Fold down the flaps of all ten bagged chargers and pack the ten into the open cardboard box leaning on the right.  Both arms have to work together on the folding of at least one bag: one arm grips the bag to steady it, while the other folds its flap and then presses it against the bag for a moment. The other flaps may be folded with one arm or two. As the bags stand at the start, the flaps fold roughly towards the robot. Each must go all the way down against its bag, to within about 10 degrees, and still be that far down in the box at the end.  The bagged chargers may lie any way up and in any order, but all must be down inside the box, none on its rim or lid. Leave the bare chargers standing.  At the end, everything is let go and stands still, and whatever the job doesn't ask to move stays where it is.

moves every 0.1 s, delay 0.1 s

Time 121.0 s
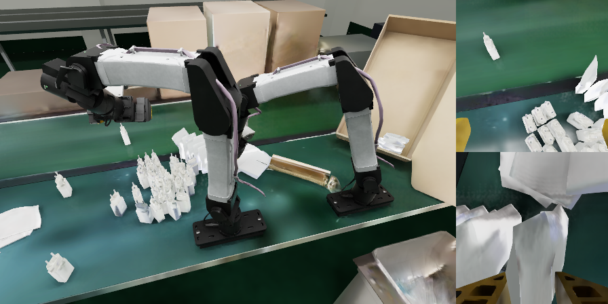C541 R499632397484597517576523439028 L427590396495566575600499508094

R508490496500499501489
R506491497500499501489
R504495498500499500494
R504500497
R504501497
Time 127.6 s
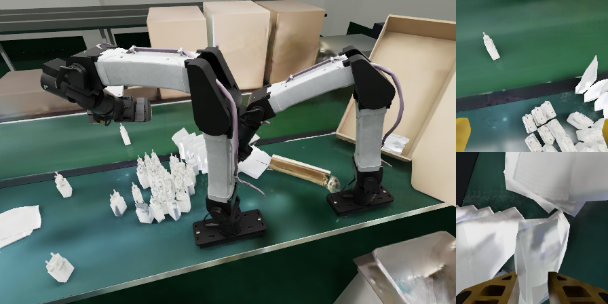C541 R501635396473593527573538443018 L427590396495566575600499508094

R502503499
R502503499
R501502500
R501502500
R501502500
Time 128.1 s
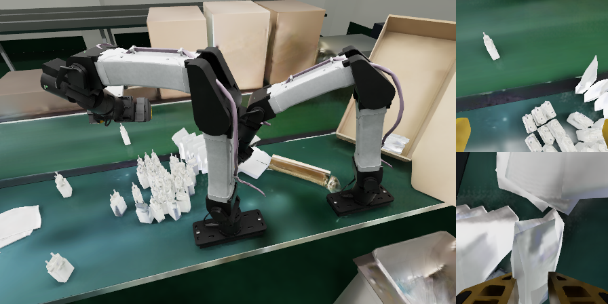C541 R501636395474593525573536442018 L427590396495566575600499508094

hold
hold
R500501500501500500482
R499501500501500500482
R500501501501500500487
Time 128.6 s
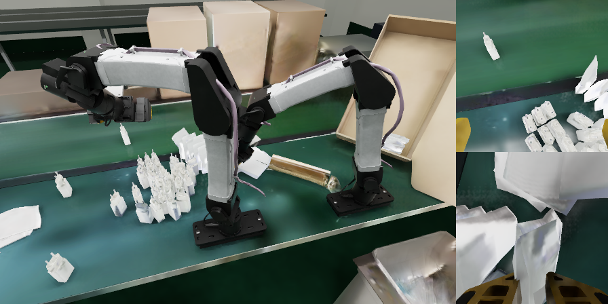C541 R502636395474593525573536442014 L427590396495566575600499508094

R500501501501500500487
R500501501501500500487
R506487501
R512472501
R523454506
R529436513502501504490
R526434522503503509490
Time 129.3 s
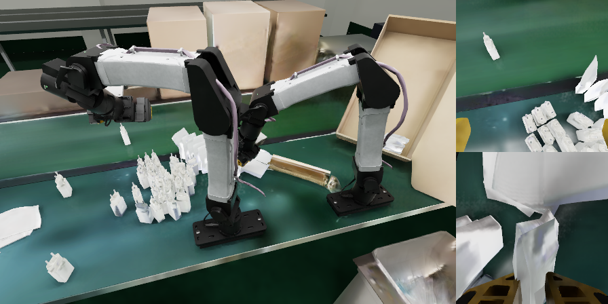C541 R509633395482595523575529441014 L427590396495566575600499508094

R523442524504503510490
R523454523504503508490
R519467515503502505490
R522472516504504504490
R527476519505507504490
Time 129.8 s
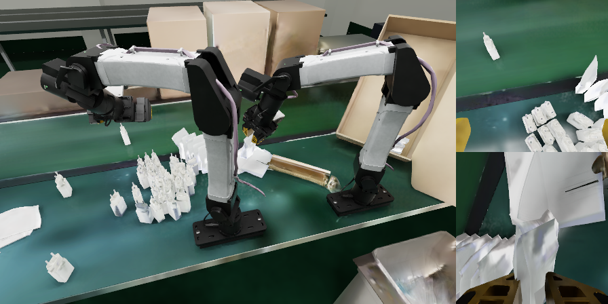C541 R520617403478594527569534436014 L427590396495566575600499508094

R535476524506510503490
R530479519506508502490
R531481519507509502490
R534484521507511502490
R541484525507514502490
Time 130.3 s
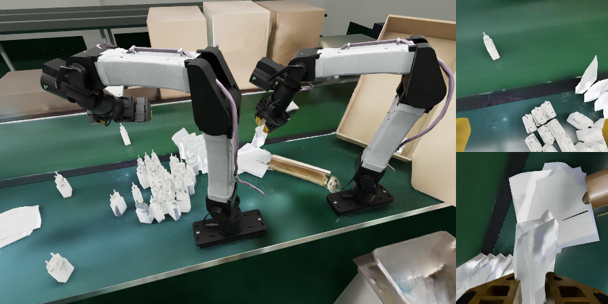C541 R530613411480592533560538430014 L427590396495566575600499508094

R532484520507511502490
R533485518507511502490
R537486518507512501490
R543485521507515501490
R534486516507512502490
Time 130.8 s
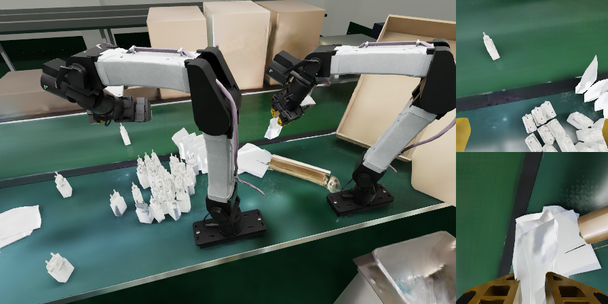C541 R544610419486590541548542423014 L427590396495566575600499508094

R535487514507512502490
R539489514507512501490
R544487517508514501490
R534487513507511501490
R535488511507511501490
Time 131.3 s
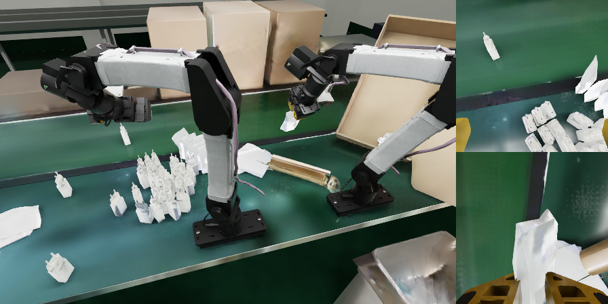C541 R558608425493588548533547418014 L427590396495566575600499508094

R539490510507511500490
R546489511508513500490
R535489509507509500490
R535490507507509500490
R538491507507510500490
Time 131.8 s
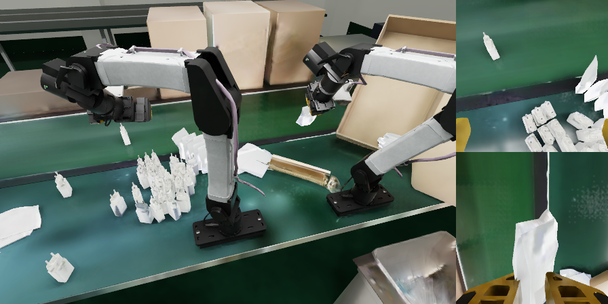C541 R573606429501585553518552416014 L427590396495566575600499508094

R545491506508512499490
R534490505507508499490
R534492503506508499490
R538493503506510499490
R544493501507511499490
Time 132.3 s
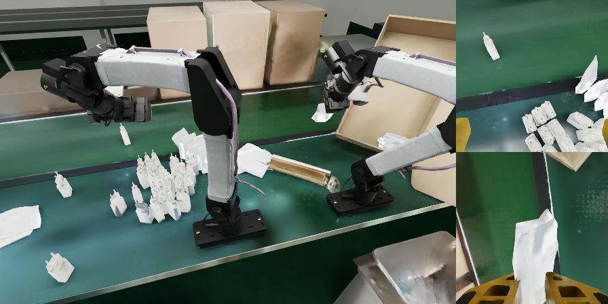C541 R588605432510582556504556418014 L427590396495566575600499508094

R532492500506507499490
R530493499505506500490
R533495499506507500490
R540495498506509500490
R528495497505505500490
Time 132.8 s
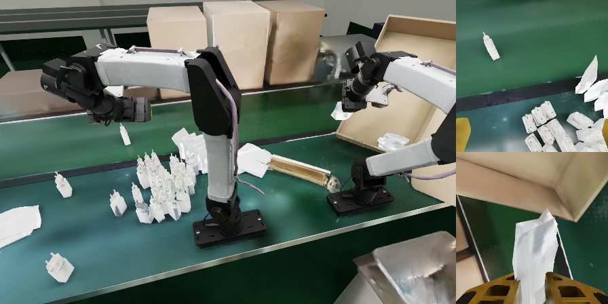C541 R605605433521578559489562422013 L427590396495566575600499508094

R527495498505505500490
R530496497505506500490
R532496496505507500490
R533497496505507500490
R535498497506507500490
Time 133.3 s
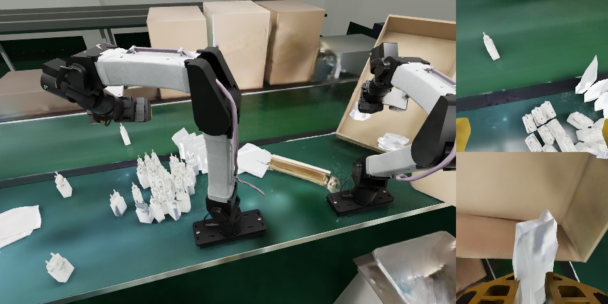C541 R620605432531575558476565428013 L427590396495566575600499508094

R525498497505504500490
R523499496504504500490
R526499497505505500490
R530501497505506499490
R528504497504504499490
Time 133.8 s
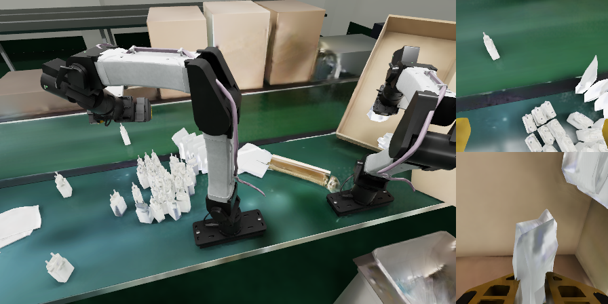C541 R634606430539572557465569437013 L427590396495566575600499508094

R524507498503502500490
R522508498502501500490
R518508499
R516509499502498500490
R513509500502498499490
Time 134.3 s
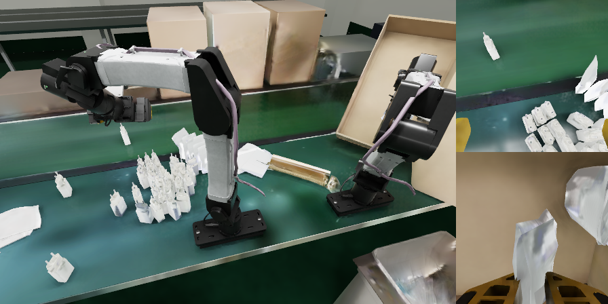C541 R646610428544571555458571443013 L427590396495566575600499508094

R510509501502497499490
R508510501501497500490
R508511501501497500490
R503506502501496499490
R501506502501496499490
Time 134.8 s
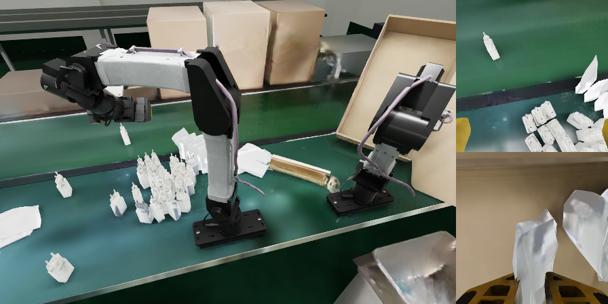C541 R652615428545571554457571444013 L427590396495566575600499508094

R501505502502496498490
R502506502501497499490
R501504501501497499490
R500502502501497499490
R500503502501497499490
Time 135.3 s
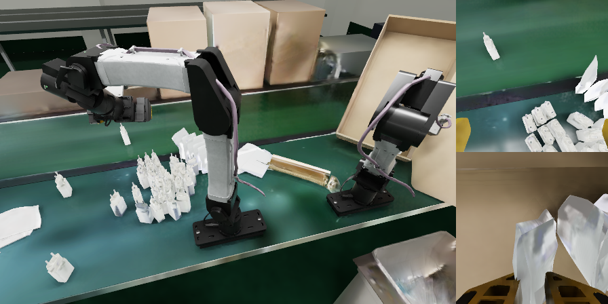C541 R653619428545571555457571444013 L427590396495566575600499508094

R500505502501497499490
R500505502501497499490
R499502502501497499490
R499499502502497499490
R499497502502498498490
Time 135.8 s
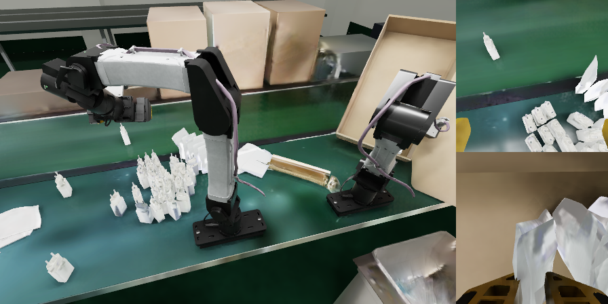C541 R654622428544571555457570443013 L427590396495566575600499508094

R499497502502498498490
R499496502501498499490
R498496502501497499490
R499496502501498499490
R499496501
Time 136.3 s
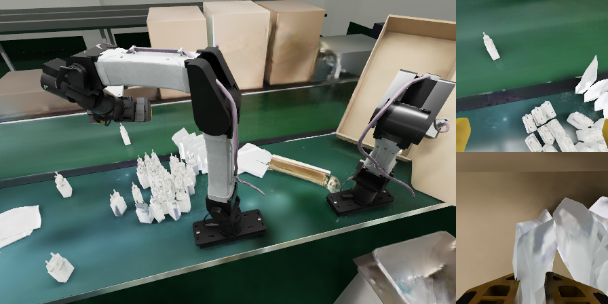C541 R654622428544571555458571443013 L427590396495566575600499508094

R500496501
R500496501
R500496500
R500496500
R501497500
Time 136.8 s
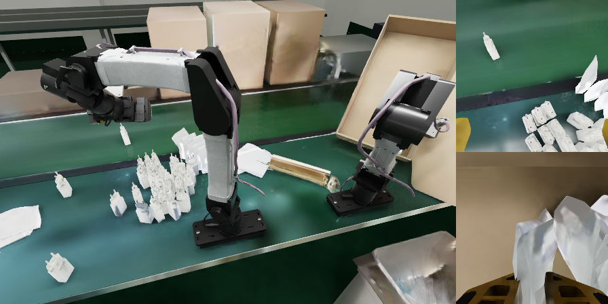C541 R653622428544570556459571443013 L427590396495566575600499508094

hold
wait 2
R501499500500500500514
R500498500500500500510
R491486495500500500507
R483474490
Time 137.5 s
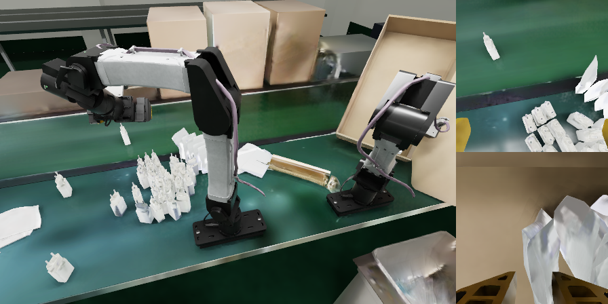C541 R653622427543571555458570442023 L427590396495566575600499508094

R471459494503500497500
R461452501505500496500
R459463505503500497500
R466472505502502498500
R474480504501504498500
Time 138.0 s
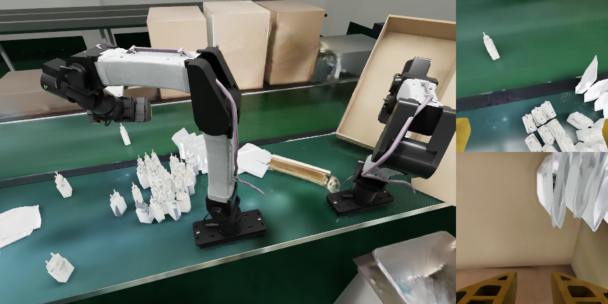C541 R635609426538571559464570439023 L427590396495566575600499508094

R474483505500503498477
R472482507500500498477
R473483508500499498494
R472485509499497498500
R469488510498496498500
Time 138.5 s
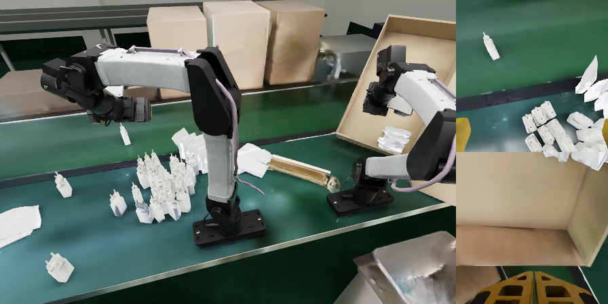C541 R620603429532572562471570434000 L427590396495566575600499508094

R467490512498494498500
R478491509499497498500
R477491509500497498500
R472493510499494498500
R465491512499492498500
